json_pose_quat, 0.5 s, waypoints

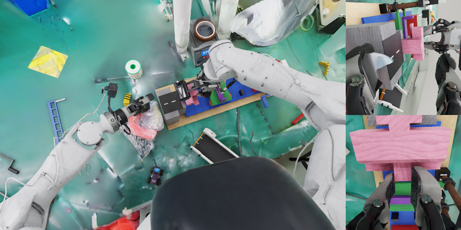R 455 -143 147, -3 26 -97, 100 6 -1, 20. L 463 49 173, 38 -89 -27, -8 -32 94, 70. Camera 193 25 1044, 21 -5 -98, -25 -97 0
{"right": {"position": [0.455, -0.143, 0.147], "rotation": [0.099, -0.680, -0.721, -0.086], "gripper": 0.020}, "left": {"position": [0.463, 0.049, 0.173], "rotation": [0.578, 0.792, 0.082, 0.179], "gripper": 0.070}}

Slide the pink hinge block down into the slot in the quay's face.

{"right": {"position": [0.455, -0.143, 0.143], "rotation": [0.098, -0.682, -0.720, -0.085], "gripper": 0.000}, "left": {"position": [0.463, 0.049, 0.172]}}
